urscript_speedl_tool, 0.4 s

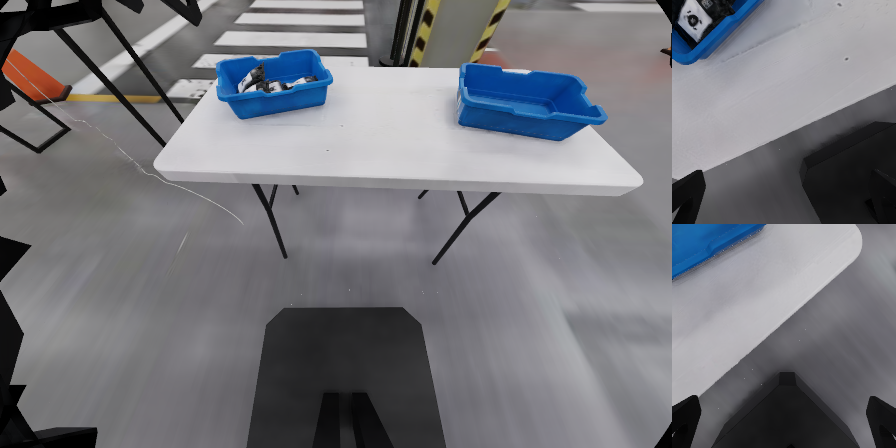R 482 82 264, 23 95 23, 72 0 -69, 100. L -206 60 330, 19 90 38, 89 1 -46, 99. Base. Camera 331, 0 87 50, 100 0 0

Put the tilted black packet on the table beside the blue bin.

speedl(in_tool([0.000, 0.000, 0.000, 0.00, 0.00, 0.00]), a=5) # right
rq_move(1) # right
speedl(in_tool([0.000, 0.000, 0.000, 0.00, 0.00, 0.00]), a=5) # left
rq_move(2) # left
set_base([0.051, 0.002, 0.000])
